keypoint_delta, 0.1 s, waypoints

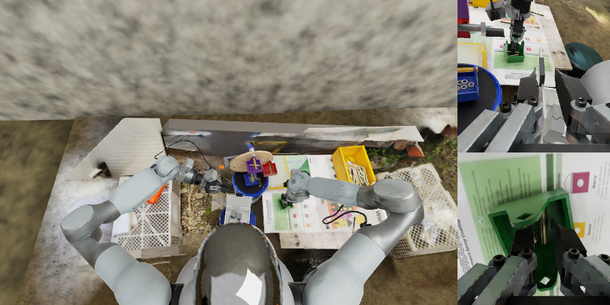R 278 1250 326, 0 100 0, 100 0 -6, 15. L -2 1041 328, 89 41 -20, -12 -21 -97, 17. Camera 1267, -1 90 44, 100 2 0

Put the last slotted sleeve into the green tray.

R500499500499500500499500500 L500500500500499495501501504
